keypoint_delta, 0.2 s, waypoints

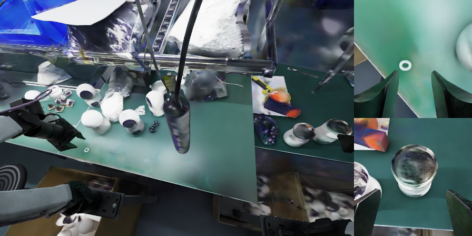R 617 545 193, 16 32 93, 98 2 -18, 87. L -501 516 215, -20 95 25, 63 -7 77, 43. Camera 695, -9 86 51, 99 11 0

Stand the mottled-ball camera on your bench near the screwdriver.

R501498501498503498499503499 L500502498495501493502500499
